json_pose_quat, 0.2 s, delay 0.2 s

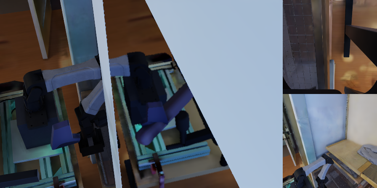R 182 58 -364, 6 -1 -100, -100 3 -6, 58. Camera 116 -946 1004, 20 65 -73, 96 -29 0
{"arm": {"position": [0.182, 0.058, -0.364], "rotation": [0.018, -0.696, 0.717, -0.023], "gripper": 0.058}}

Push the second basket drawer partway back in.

{"arm": {"position": [0.201, 0.062, -0.357], "rotation": [0.038, -0.694, 0.718, -0.037]}}
